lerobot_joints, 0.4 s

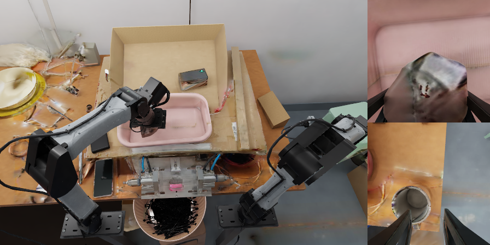R joints -60 99 70 -56 -20 -62, 212 -525 138, 34 9 -94, 7 -100 -7, 41. L joints -39 94 82 -57 -13 -31, 312 60 220, 40 -5 -92, -11 -99 0, 78. Camera -178 -35 910, 57 -3 -82, -5 -100 0
{"right_j1.pos": -60.0, "right_j2.pos": 99.1, "right_j3.pos": 70.1, "right_j4.pos": -55.7, "right_j5.pos": -19.8, "right_j6.pos": -62.5, "right_grip.pos": 42, "left_j1.pos": -39.0, "left_j2.pos": 94.3, "left_j3.pos": 81.9, "left_j4.pos": -57.4, "left_j5.pos": -12.5, "left_j6.pos": -31.2, "left_grip.pos": 79}

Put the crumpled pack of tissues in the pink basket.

{"right_j1.pos": -60.0, "right_j2.pos": 99.1, "right_j3.pos": 70.1, "right_j4.pos": -55.7, "right_j5.pos": -19.8, "right_j6.pos": -62.5, "right_grip.pos": 41, "left_j1.pos": -39.7, "left_j2.pos": 93.6, "left_j3.pos": 81.9, "left_j4.pos": -57.2, "left_j5.pos": -11.5, "left_j6.pos": -30.3, "left_grip.pos": 74}
